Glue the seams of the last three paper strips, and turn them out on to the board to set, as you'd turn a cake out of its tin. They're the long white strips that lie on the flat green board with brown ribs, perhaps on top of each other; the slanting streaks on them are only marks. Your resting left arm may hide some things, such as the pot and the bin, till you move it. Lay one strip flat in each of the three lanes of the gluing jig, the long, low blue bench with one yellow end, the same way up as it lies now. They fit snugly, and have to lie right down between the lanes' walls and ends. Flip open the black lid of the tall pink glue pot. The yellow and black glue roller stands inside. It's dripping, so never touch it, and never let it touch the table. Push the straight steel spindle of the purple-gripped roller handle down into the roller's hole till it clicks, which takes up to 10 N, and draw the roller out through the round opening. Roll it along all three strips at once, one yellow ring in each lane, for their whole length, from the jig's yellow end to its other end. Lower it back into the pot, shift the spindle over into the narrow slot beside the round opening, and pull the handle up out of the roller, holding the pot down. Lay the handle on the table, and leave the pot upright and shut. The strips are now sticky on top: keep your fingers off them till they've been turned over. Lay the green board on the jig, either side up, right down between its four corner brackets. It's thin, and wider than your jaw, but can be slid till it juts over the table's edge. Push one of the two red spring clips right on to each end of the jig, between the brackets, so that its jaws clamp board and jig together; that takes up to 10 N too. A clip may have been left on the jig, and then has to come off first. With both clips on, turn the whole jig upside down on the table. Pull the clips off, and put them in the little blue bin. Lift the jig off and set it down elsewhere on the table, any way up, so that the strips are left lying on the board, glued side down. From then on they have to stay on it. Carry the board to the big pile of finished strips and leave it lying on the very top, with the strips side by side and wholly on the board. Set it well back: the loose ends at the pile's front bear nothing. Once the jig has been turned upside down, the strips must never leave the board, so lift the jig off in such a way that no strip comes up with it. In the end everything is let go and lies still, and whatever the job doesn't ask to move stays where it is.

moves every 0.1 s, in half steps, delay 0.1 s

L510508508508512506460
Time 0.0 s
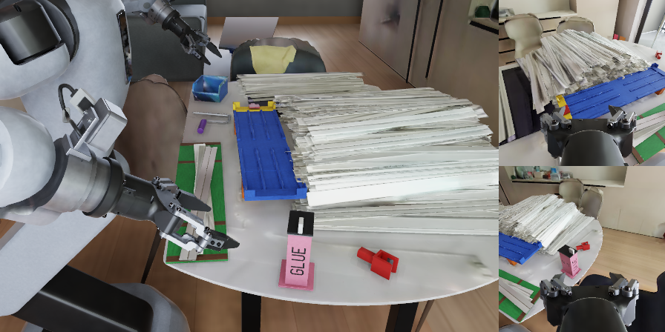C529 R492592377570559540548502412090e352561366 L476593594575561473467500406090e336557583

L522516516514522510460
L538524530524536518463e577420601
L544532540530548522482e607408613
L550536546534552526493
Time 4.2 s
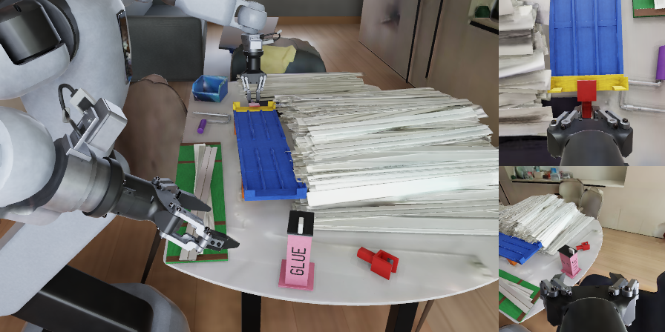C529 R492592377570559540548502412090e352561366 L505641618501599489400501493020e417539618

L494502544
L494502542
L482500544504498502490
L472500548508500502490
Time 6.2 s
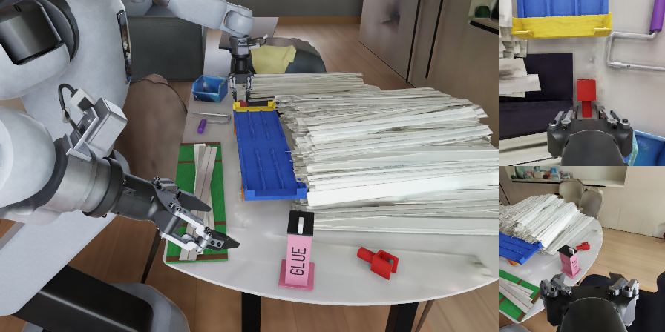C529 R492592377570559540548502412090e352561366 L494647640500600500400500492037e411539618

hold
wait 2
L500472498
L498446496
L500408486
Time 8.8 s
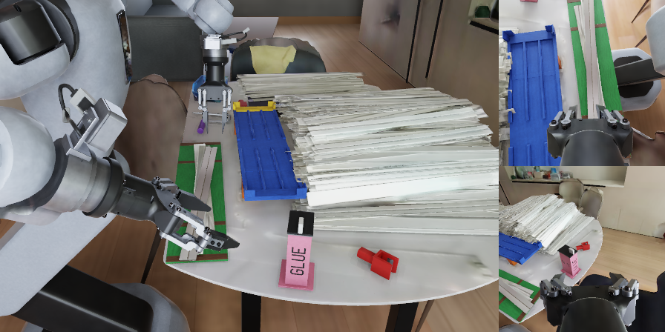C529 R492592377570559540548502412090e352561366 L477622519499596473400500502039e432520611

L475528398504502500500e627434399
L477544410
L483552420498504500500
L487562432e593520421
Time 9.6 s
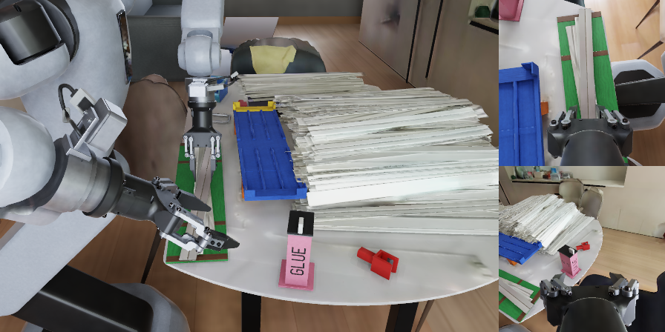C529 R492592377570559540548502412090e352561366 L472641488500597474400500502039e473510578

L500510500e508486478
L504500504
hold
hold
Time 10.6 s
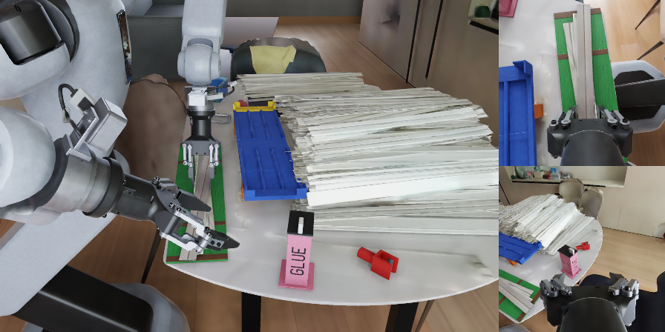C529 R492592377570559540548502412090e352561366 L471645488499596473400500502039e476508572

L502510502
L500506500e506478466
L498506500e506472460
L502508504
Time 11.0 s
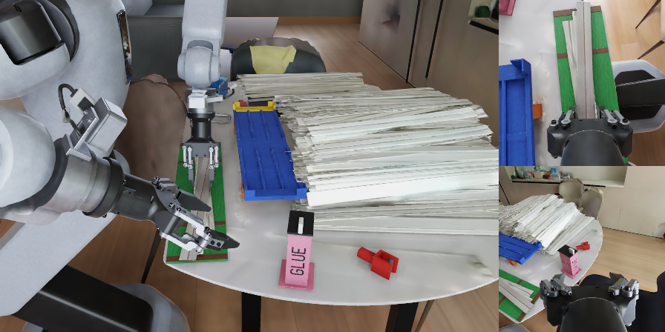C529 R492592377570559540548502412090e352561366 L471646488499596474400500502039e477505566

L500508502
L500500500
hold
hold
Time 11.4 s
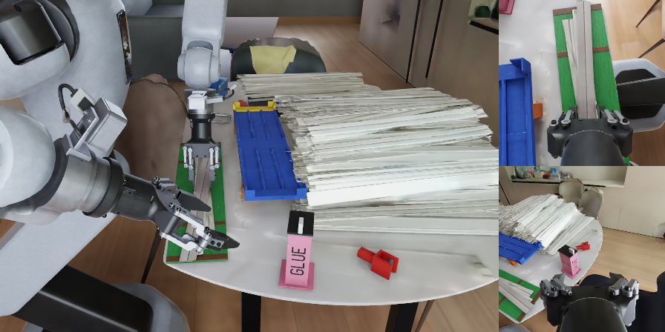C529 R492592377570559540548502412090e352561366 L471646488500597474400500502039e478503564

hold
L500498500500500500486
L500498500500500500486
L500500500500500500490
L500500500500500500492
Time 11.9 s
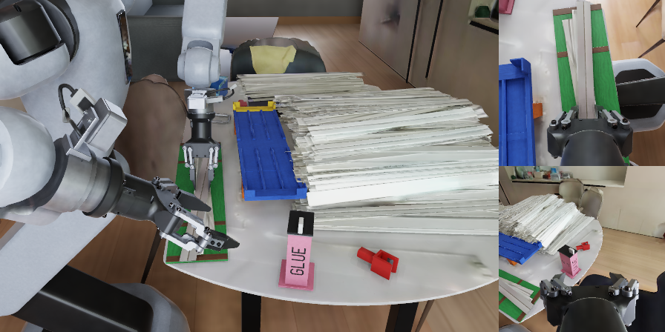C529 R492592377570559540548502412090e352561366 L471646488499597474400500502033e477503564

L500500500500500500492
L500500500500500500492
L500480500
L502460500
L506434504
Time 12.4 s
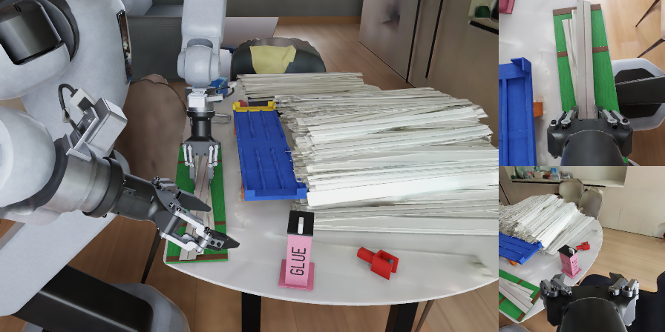C529 R492592377570559540548502412090e352561366 L471644488499597475400500502033e475500565

L510420510e440418511
L526412528e420410521
L540414550
L561446575500494496490
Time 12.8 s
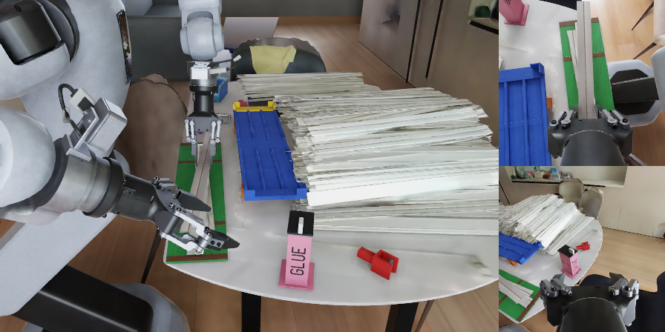C529 R492592377570559540548502412090e352561366 L473628493498597474400499503033e464487569

L577476591500492496490
L581494603500490500490
L583498603500490498490
L583500605500492498490
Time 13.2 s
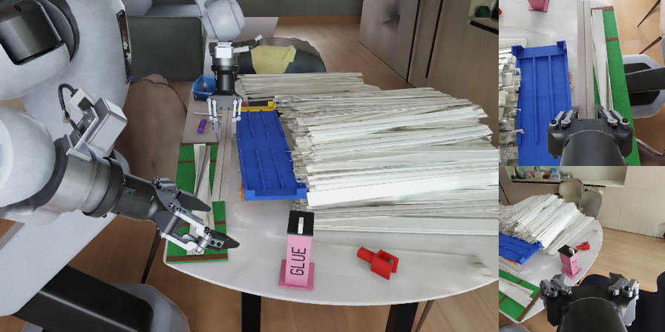C529 R492592377570559540548502412090e352561366 L487623511500597474400500499033e452483580

L581498603500492500490
L581500601500490498490e484528540
L579502597500492498490e488532540
L557524567498494500490
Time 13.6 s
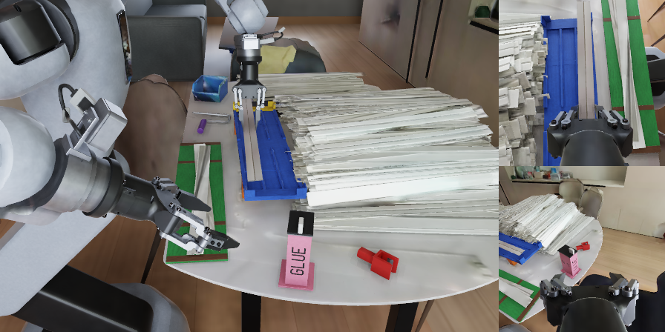C529 R492592377570559540548502412090e352561366 L502623531501597474400500495033e448487586

L544542542
L520550520
L512546508
L504526500
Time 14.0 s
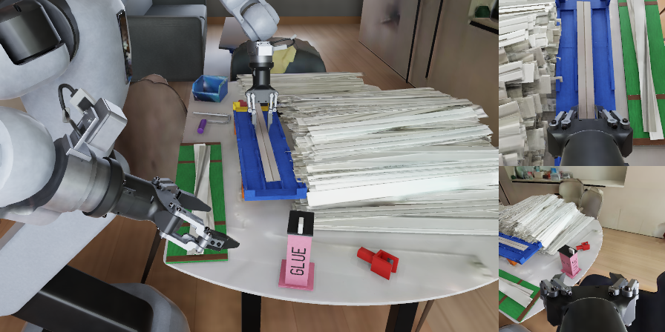C529 R492592377570559540548502412090e352561366 L510631539502596474400500492033e452493589

L502508498
L504500498
hold
hold
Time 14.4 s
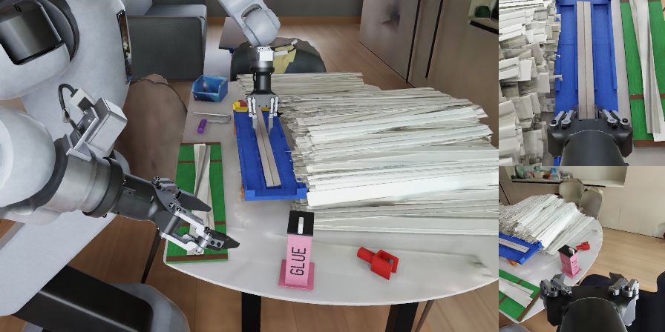C529 R492592377570559540548502412090e352561366 L510633539502596474400500492033e454494588

hold
L500506500
L498512502
L498514502
L498514502
L500508502
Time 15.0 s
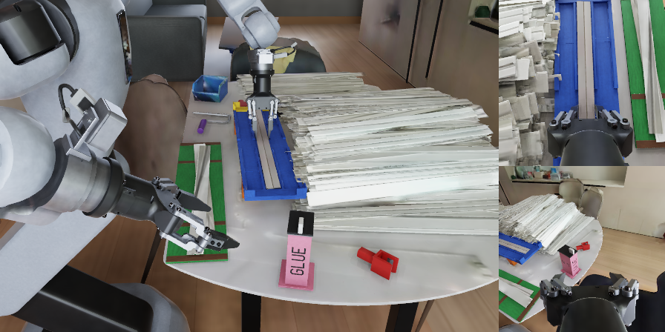C529 R492592377570559540548502412090e352561366 L510635539502596474400500493033e454495588

hold
hold
hold
hold
L498500500498500500514
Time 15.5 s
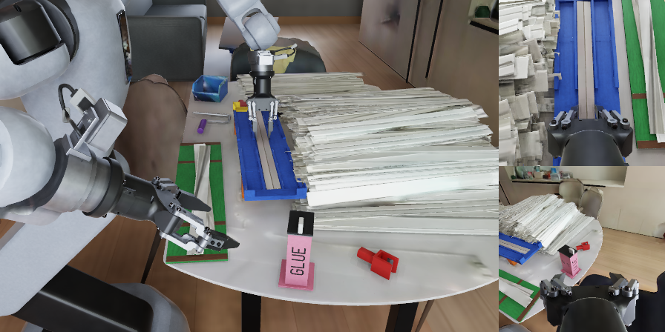C529 R492592377570559540548502412090e352561366 L510636539502596474400500493033e455496588

L498500500498500500508
hold
hold
hold
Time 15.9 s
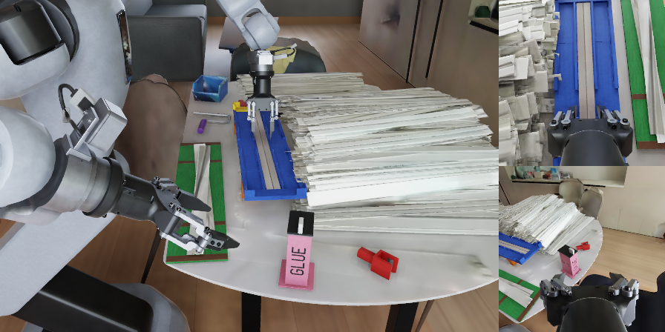C529 R492592377570559540548502412090e352561366 L510636539502596473400500493041e454496589

hold
L496474500
L494448500
L474442468
L449450438
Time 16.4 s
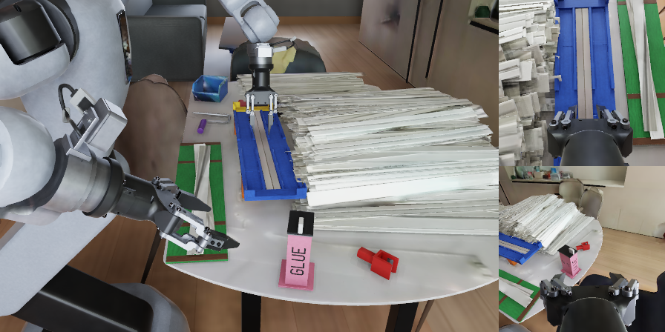C529 R492592377570559540548502412090e352561366 L509630539502596473400500492041e451493589

L423472407
L417490397500504500500e498498500
L409500393502506502500e514504492
L409500389
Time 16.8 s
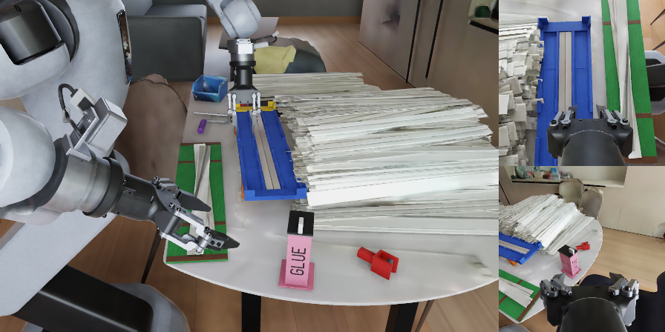C529 R492592377570559540548502412090e352561366 L495625522503597474400501492041e448489588

L409504393
L407508395500506502500
L421528411500506502500e567496427
L435544425e575502413
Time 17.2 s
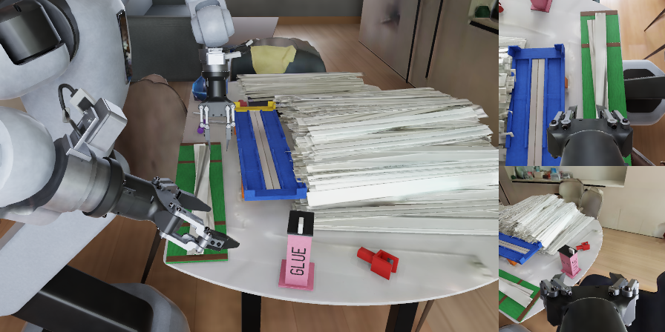C529 R492592377570559540548502412090e352561366 L479627501503596474400501493041e457490581

L450564450
L458576458
L472568476
L486552488e540534460
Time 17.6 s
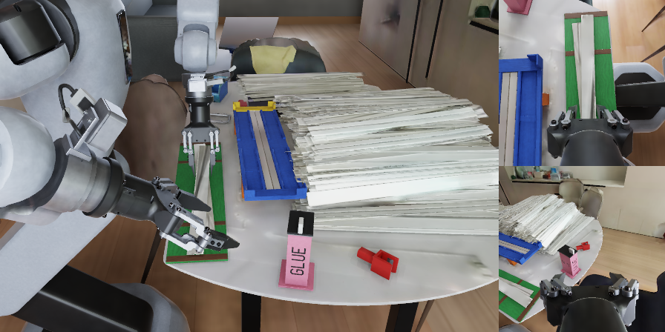C529 R492592377570559540548502412090e352561366 L471639491502597474400501494041e471496568

L498528498e520510472
L498510504
hold
hold
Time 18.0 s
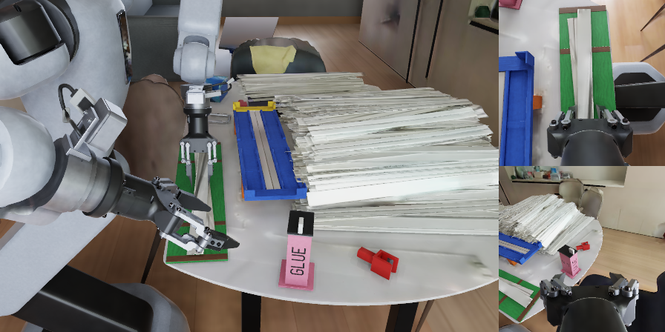C529 R492592377570559540548502412090e352561366 L470644490501597474400500495041e476499564

hold
L500504500
L502508500
L502510500
L502508500
L500508500
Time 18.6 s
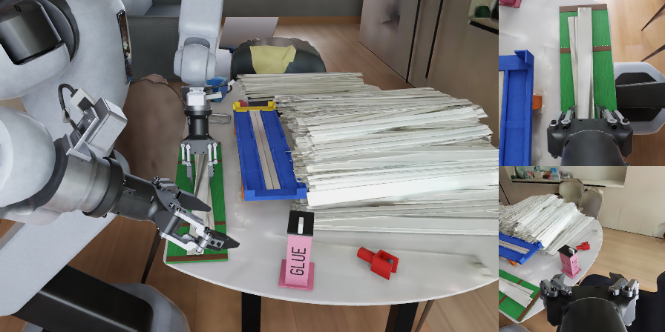C529 R492592377570559540548502412090e352561366 L470645490501597474400500494041e476500563

L500510500500502500500
L500508500
L500506500
L500508500
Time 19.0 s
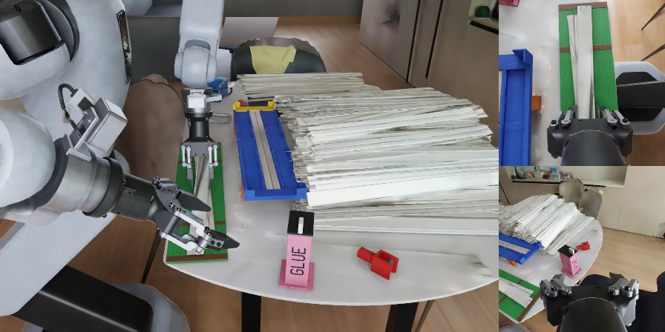C529 R492592377570559540548502412090e352561366 L470647490501597474400500495041e477501563

L500506500
L500500500
hold
L500498500
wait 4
L498500500500500500484
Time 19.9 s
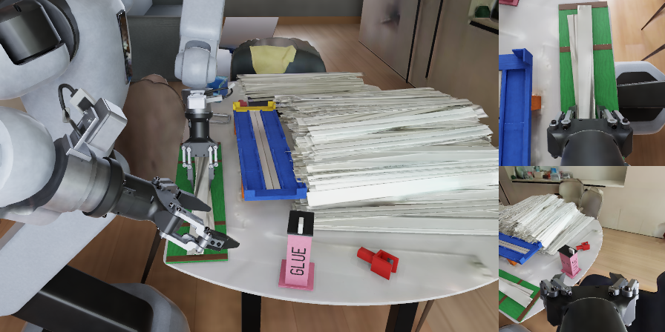C529 R492592377570559540548502412090e352561366 L470647490501597474400500495041e477501563

L498500500500500500484
L500500500500500500490
L500500500500500500492
L500500500500500500492
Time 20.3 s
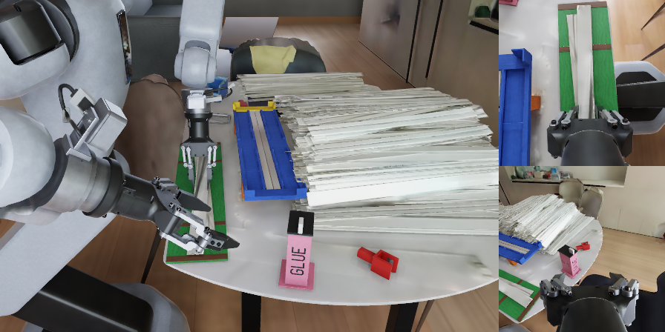C529 R492592377570559540548502412090e352561366 L470647490501597474400500495033e477500563

L500500500500500500492
L502480500
L502460500
L508432504
L512416512
L534412532
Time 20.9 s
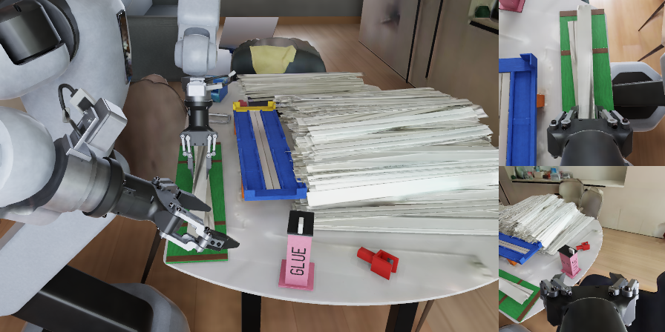C529 R492592377570559540548502412090e352561366 L470637491500597475400499495033e470493566

L550416550e406426541
L575452575e426454537
L595486589500496496490
L599504599500492498490
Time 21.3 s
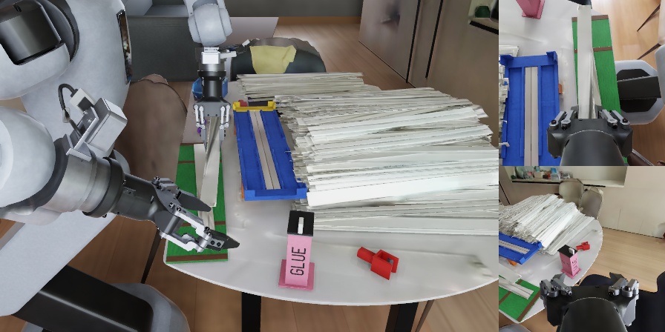C529 R492592377570559540548502412090e352561366 L480625502500596474400499497033e455482574

L599504599500494498490
L599504599
L599506599e496532538
L595510595502494498490e502538538
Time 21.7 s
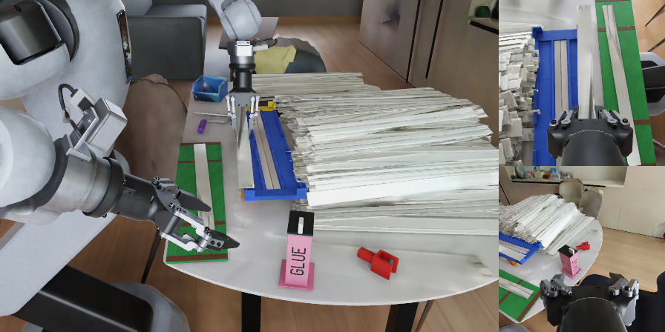C529 R492592377570559540548502412090e352561366 L498625521501596474400499495033e452485581

L591510587500494498490
L577520561
L568532539
L550536516
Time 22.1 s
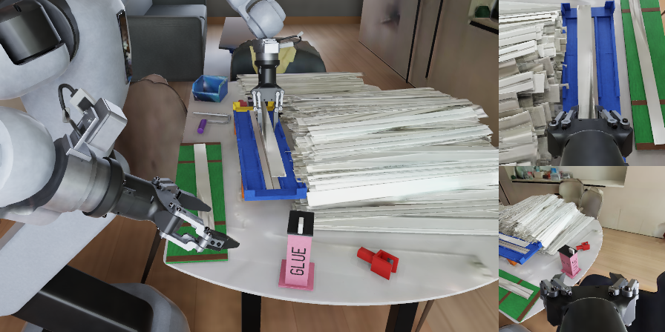C529 R492592377570559540548502412090e352561366 L515628536502596474400500493033e455491585

L542532506
L522520502
L508508500
hold
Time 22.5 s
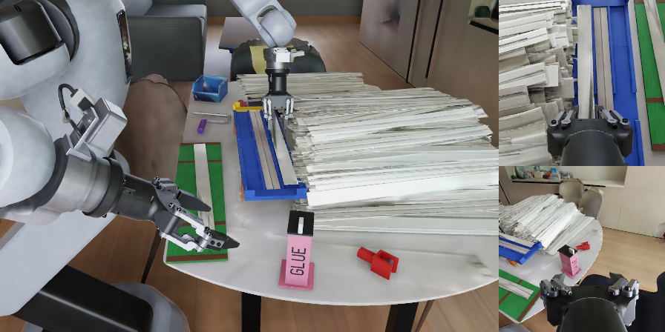C529 R492592377570559540548502412090e352561366 L521633537502597474400500492033e461496583

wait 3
L500508500500498500490
L500516502
L498518502
L498514502
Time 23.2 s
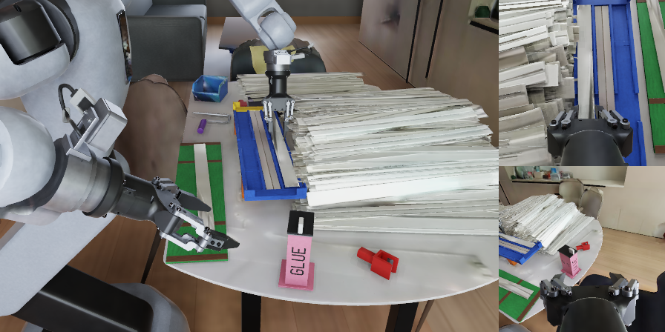C529 R492592377570559540548502412090e352561366 L521635537502597474400500492033e462497583

L500508500
hold
hold
hold
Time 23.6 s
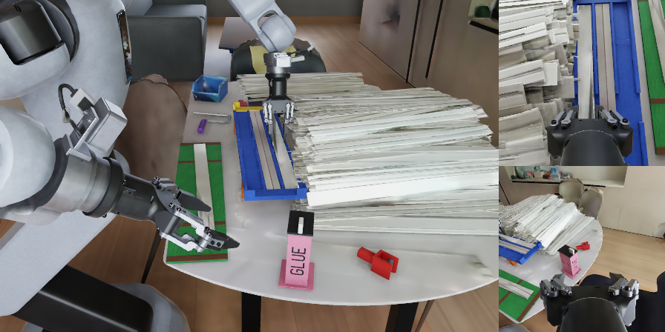C529 R492592377570559540548502412090e352561366 L521637537502597474400500492033e462498582

hold
L498502500498500500514
L498502502498500500508
hold
hold
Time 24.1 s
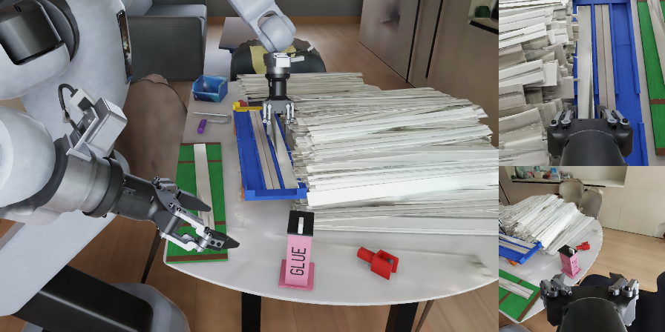C529 R492592377570559540548502412090e352561366 L521637537502596473400500492041e462498583

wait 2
L496474502
L494448502
L466440474
L432448447500498500500
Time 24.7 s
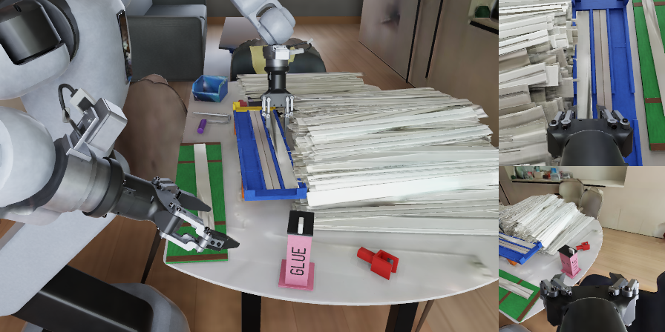C529 R492592377570559540548502412090e352561366 L520630537503596473400500492041e459494584

L401474425500498502500
L393492417e470494522
L385500411498500504500e480504522
L387498407496498502500
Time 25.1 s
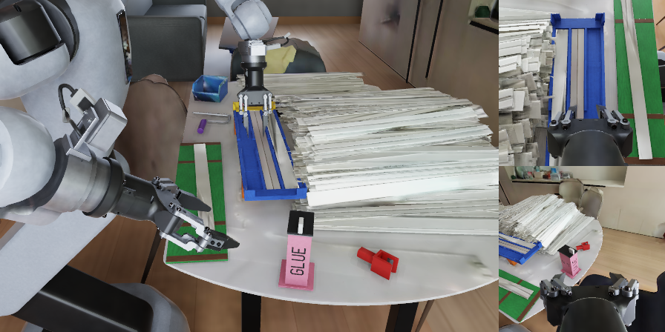C529 R492592377570559540548502412090e352561366 L502626524503597475401500489041e452489586

L389500411
L385504413500500502500
L401524423e546494450
L417542433e567502435
